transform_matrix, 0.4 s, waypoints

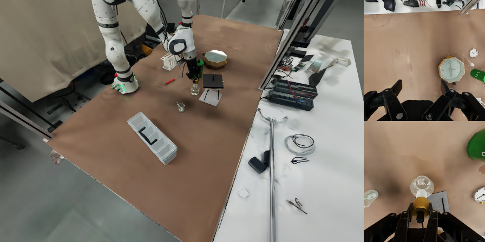R 507 -308 128, 33 -8 -94, 23 97 0, 38. L 587 395 444, 3 -5 -100, -7 -100 5, 88. Camera 852 -1125 857, -29 49 -82, 88 48 -2
right matrix: -0.915 0.234 0.330 0.507 0.218 0.972 -0.084 -0.308 -0.340 -0.005 -0.940 0.128; gripper: 0.038
left matrix: 0.997 -0.075 0.032 0.587 -0.073 -0.996 -0.053 0.395 0.036 0.050 -0.998 0.444; gripper: 0.088

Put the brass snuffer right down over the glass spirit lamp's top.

right matrix: -0.913 0.234 0.334 0.509 0.218 0.972 -0.083 -0.308 -0.344 -0.003 -0.939 0.102; gripper: 0.000
